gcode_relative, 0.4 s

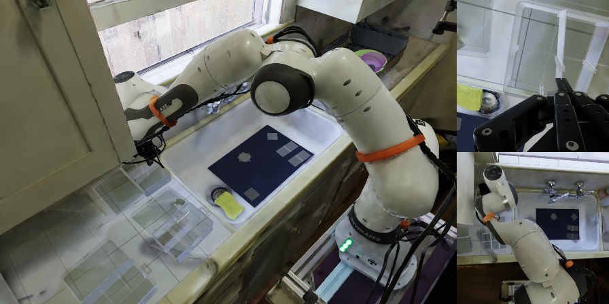R 654 312 87, -4 -1 -100, 96 27 -4, 1. Camera -49 565 868, 51 -46 -73, -67 -74 0

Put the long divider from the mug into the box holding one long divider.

G91 G1 X-1.3 Y-0.2 Z-0.1 A-0.1 B-0.2 C-4.1 S0.0
